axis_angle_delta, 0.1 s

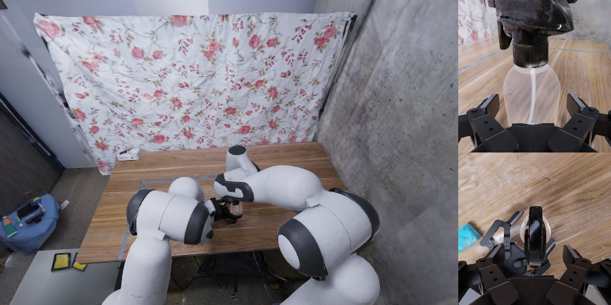R 487 -69 179, -1 1 -100, -46 -89 0, 75. L 490 -77 67, 33 -90 -29, -94 -34 -1, 85. Camera -82 0 1076, 70 -5 -71, -8 -100 -1

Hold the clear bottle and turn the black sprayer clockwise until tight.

right position: 0.1 0.0 -0.5; rotation: -0.17 -0.96 -0.20 0.3; gripper: 7.5
left position: 0.3 -0.5 -0.4; rotation: 0.09 0.54 0.84 0.3
